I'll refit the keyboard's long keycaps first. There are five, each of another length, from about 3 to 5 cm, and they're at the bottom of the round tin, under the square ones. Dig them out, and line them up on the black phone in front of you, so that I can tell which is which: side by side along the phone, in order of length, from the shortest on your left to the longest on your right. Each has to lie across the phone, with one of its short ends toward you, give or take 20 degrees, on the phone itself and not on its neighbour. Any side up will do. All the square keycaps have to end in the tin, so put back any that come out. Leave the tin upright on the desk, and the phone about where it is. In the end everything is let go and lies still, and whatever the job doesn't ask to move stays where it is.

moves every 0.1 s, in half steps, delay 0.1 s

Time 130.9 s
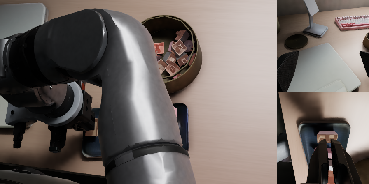C567 R440673299508600495505504600004e466601297 L385631312551525582585497448082e388640246

R500500500500500500507
hold
hold
hold
hold
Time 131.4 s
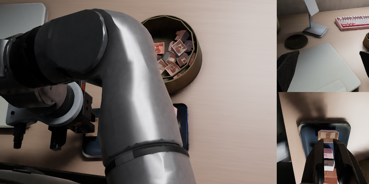C567 R440673299508600496505504600011e466600297 L385631312551525582585497448082e388640246

hold
R498488500
R498476500
R496470501
R503472506
R510476512
R515476516
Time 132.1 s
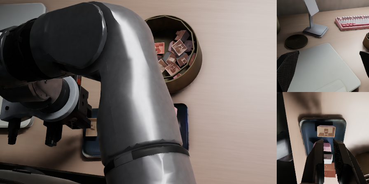C567 R441668301508600495505504600011e467597298 L385631312551525582585497448082e388640246

R515476518
R513480516502498502500
R515484518
R518486519
R519486525503498504500
